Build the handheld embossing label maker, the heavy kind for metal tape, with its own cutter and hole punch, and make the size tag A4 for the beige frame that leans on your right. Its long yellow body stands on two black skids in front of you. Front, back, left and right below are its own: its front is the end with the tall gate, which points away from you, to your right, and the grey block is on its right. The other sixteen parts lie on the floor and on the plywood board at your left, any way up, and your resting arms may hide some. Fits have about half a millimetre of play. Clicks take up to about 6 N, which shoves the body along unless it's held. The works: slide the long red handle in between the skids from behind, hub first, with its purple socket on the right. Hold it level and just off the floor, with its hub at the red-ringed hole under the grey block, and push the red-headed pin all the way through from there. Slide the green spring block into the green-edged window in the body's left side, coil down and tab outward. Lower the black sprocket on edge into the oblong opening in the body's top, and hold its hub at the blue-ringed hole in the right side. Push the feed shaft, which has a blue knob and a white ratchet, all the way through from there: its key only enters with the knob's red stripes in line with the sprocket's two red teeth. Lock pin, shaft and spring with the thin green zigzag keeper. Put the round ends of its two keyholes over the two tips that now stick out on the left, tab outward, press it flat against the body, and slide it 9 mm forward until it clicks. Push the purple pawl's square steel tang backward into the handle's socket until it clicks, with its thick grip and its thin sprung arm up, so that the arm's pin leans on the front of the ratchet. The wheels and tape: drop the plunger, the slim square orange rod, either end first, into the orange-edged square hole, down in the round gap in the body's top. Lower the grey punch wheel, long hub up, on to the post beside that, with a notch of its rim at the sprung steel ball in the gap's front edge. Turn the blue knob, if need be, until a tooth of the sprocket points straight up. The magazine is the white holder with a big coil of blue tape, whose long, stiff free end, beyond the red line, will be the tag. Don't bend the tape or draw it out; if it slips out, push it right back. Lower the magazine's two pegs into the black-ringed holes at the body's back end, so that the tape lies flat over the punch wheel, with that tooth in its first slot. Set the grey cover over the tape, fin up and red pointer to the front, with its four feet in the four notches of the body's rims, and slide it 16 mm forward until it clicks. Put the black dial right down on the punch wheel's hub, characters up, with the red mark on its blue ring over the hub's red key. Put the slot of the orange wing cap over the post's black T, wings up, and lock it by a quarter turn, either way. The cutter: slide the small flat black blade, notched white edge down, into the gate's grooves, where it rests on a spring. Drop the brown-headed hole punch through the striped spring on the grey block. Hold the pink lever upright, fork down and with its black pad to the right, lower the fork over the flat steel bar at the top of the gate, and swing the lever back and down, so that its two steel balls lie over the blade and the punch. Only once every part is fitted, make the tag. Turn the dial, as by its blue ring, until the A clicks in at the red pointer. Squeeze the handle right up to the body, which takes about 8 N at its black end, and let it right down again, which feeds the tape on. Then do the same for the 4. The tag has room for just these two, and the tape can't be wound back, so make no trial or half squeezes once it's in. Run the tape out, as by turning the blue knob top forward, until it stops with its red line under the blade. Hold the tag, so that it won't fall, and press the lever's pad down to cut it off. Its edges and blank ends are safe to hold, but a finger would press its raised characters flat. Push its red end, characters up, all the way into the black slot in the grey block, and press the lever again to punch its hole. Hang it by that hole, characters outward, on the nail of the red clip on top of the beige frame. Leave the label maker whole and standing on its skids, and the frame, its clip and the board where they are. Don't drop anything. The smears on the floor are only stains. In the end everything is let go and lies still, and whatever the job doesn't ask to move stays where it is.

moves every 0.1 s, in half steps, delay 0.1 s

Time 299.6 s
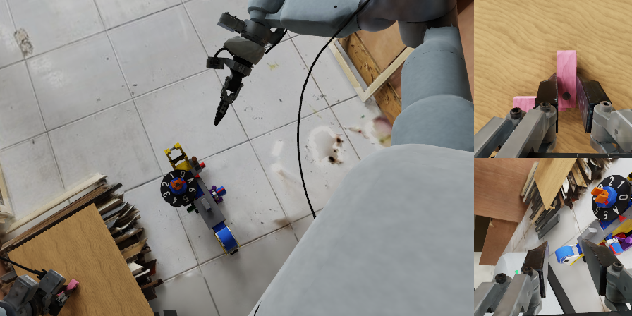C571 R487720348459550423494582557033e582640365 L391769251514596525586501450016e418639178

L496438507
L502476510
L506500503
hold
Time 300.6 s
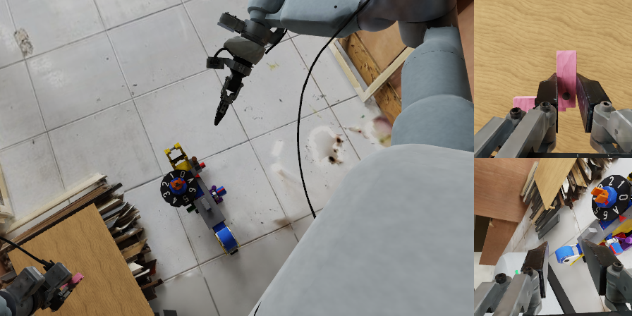C571 R487720348459550423494582557033e582640365 L403758260517596524568506427016e416633178

L613466576507564504490
L613466576509564505490
L611466577510562507490
L611468574509562508490
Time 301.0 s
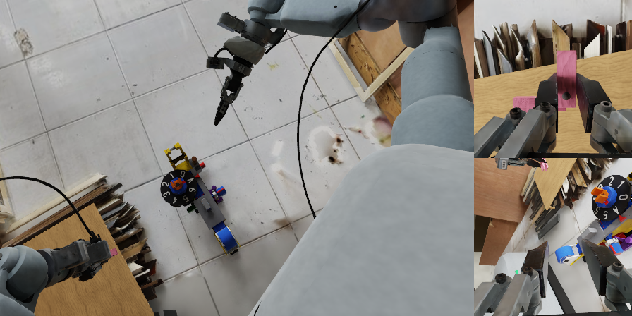C571 R487720348459550423494582557033e582640365 L424752274523595520529513405016e414632188

L611470574510562510490
L611470574512562511490
L611474571513560512490
L611474574515560514490
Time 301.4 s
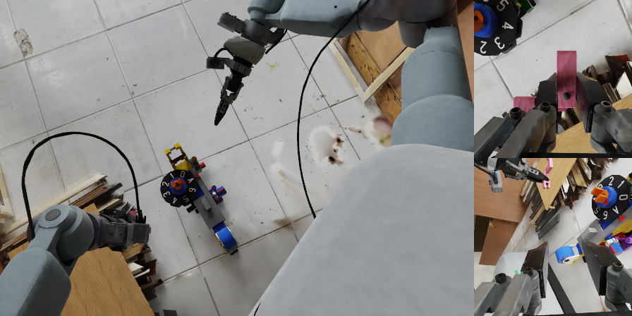C571 R487720348459550423494582557033e582640365 L445747289522596517485521403016e413631203

L613476573516558515490
L611476574517558514490
L611478571519556515490
L607480573522554518490
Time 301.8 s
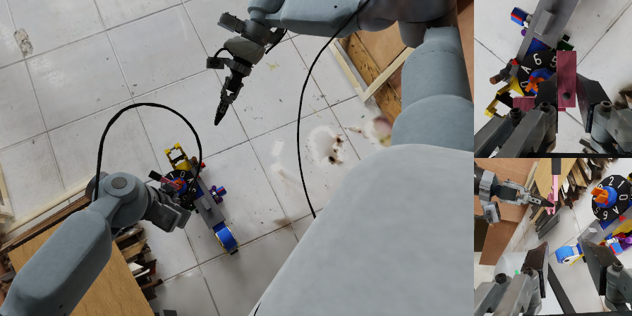C571 R487720348459550423494582557033e582640365 L465743305519596521445528421016e416630221

L611480571522554518490
L611480571522552518490
L566488540513530509490
L522496509503510503490
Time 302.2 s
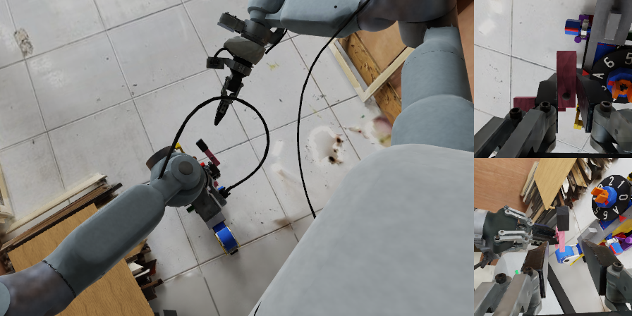C571 R487720348459550423494582557033e582640365 L485740318517594529420530448016e420630236

L493502499
L496498502
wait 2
R492512482
R485522467
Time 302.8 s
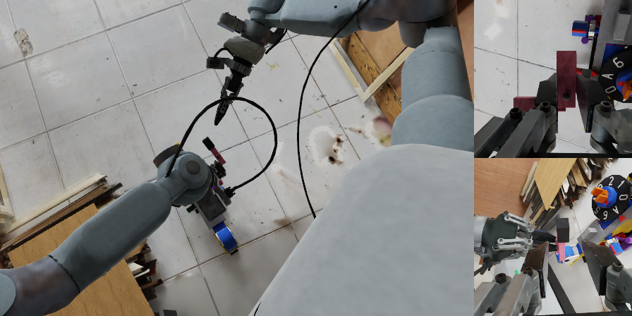C571 R487721347459550424495582557033e581640365 L484740318516595528420529447016e421630238

R486516468
R486510474e489492506
R487510479e488486507
R494514478
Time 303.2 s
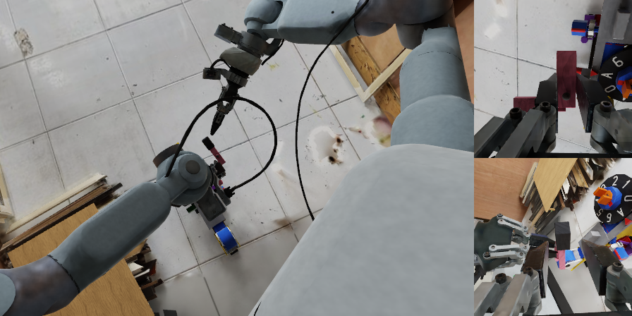C571 R484724342459550424495582557033e581640365 L484740318516595528420529448016e421629238

R492510479
R491508483
R494504489e489486506
R493504490500500503491e486482509
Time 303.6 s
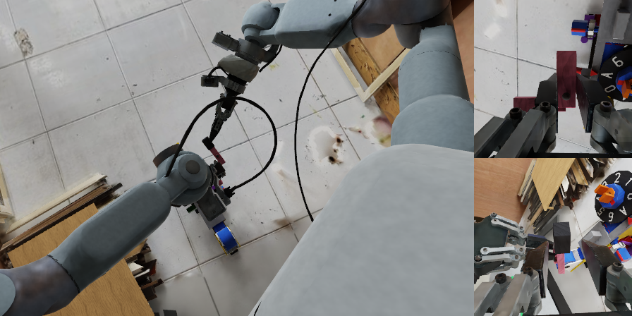C571 R483726338459549423495583556033e579640365 L484740318516595528420529448016e421629238

R494506489501500501491
R494508486500498500493
R493504488
R496502493500500500475
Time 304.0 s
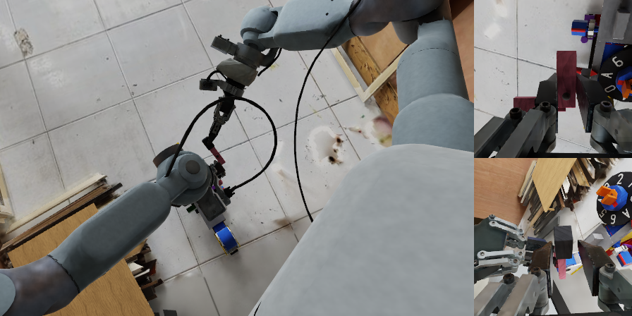C571 R482727336459549423494582556025e578638366 L484740318516595528420529448016e421629238

R499502499501500501476e496490504
R500500500501500501486e493490504
R500502500500500500486
R500502500500500500486
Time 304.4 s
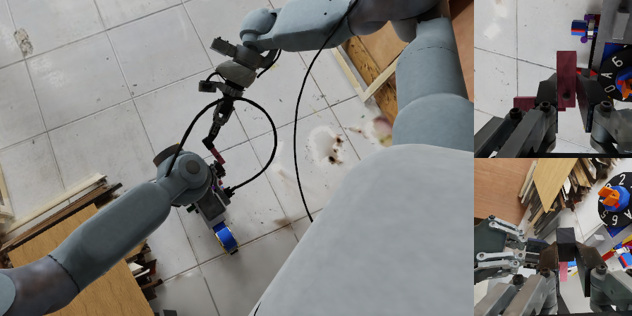C571 R482727336459549424494582556016e577637367 L484740318516595528420529448016e421629238

hold
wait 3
L500500500500500500516
L500500500500500500516
L500500500500500500514
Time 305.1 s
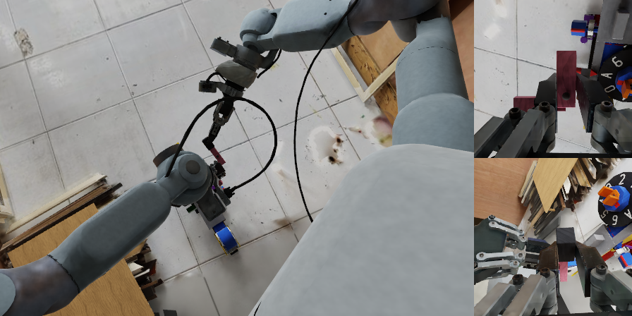C571 R482728336459549424494582556016e577637367 L484740318516595528420529448026e421629238

L500500500500500500505
hold
hold
hold
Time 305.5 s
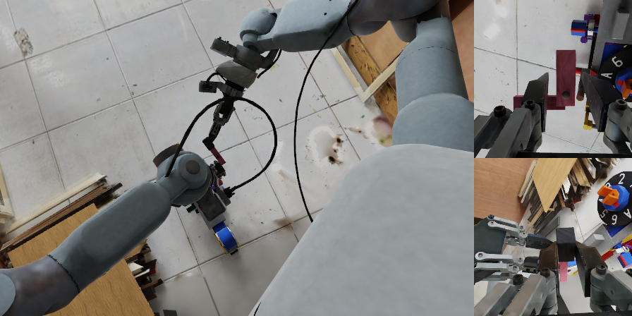C571 R482728336459549424494582557016e577637367 L484740318516595528420529448031e421628237

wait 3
L497480494
L494458489
L491438486500498497500
Re489484506 L491428486500498494500e480474462
Re488482507 L489448495498492487521e483492457
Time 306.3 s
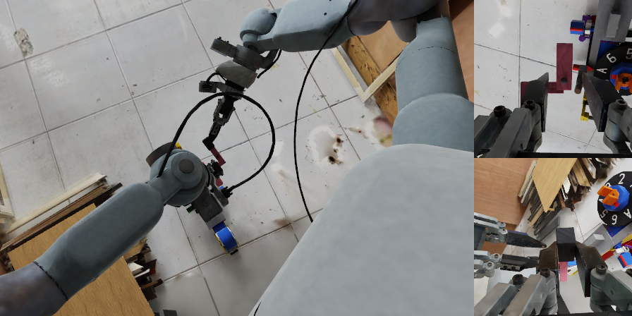C571 R481727336458549423493583556016e576637367 L482730315517595528421530446031e418625233

L489474500498488479521
R485500513520496516490 L487492502498488482540
R467496527538494533490 L486498500497490486534
R457486528541492541490 L492498500495488479540
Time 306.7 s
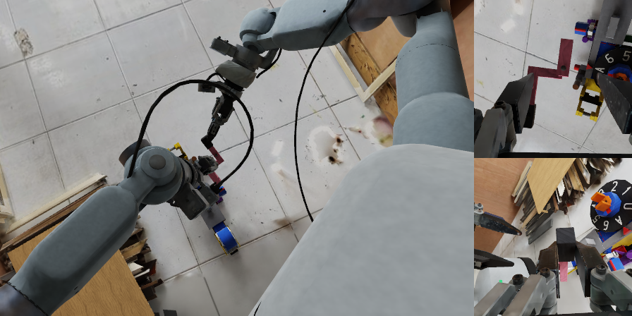C571 R479729339454555430484572567016e577634367 L481726315526592528429538440073e416625225

R457490525541492541490 L483498503495482473528
R458494524541492541490 L468498505493472458517
R460492525541492544490 L465498505491464445506
R461496524538492544490 L449508507490458444500
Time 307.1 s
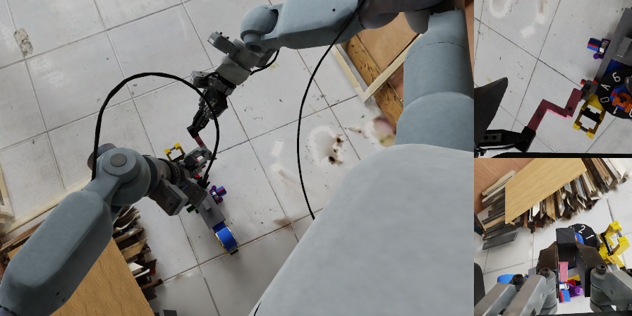C571 R469728346440558445461539583016e581632367 L478724315548583530455552428101e414630217

R463498525540492543490 L455512507490458444500
R463506525538494541490 L455520507491458445500
R463512525535494541490 L455528507491456445500
R479532513519496523490 L458538504490454447500
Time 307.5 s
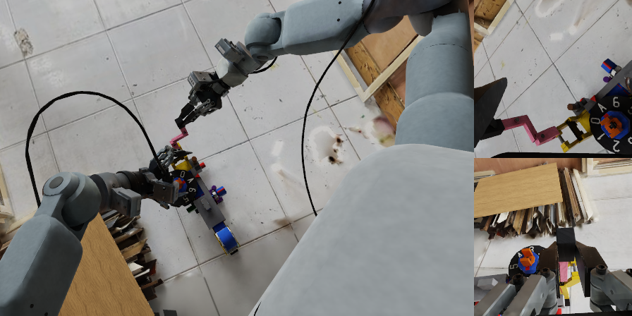C571 R461729352425551457450500586016e582634366 L471726317567560543501557418101e416640207

R495544506503500506490e487536493 L456546503491454448500
R502532504e496526493 L458554501493452449500
R503512503 L456562500491450451500
L460570498490448452500
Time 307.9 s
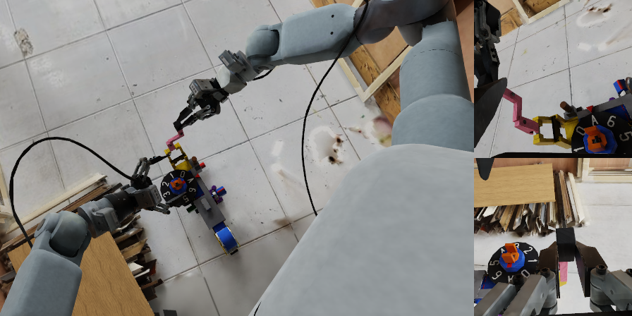C571 R460735352424549457450497586016e580639365 L464734319568537564548543424101e421653200

L459574500489448454500e553586464
L462582497490446455500e560588463
L460584501490442458500
L467588500489444459500
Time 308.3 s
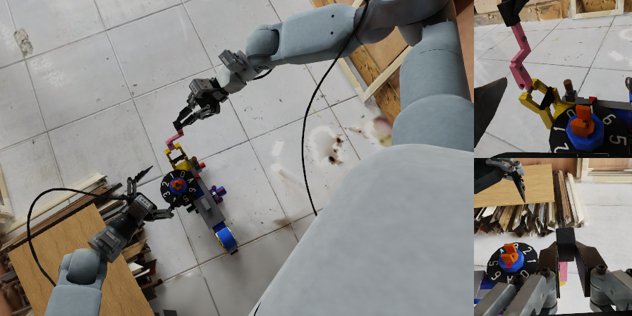C571 R460735352424549457450497586016e580639365 L456747321547523585584517449101e430668194

L467586500489444459500
L481556496492466476500e548546482
L500524492496490493500e524522487
L494496500
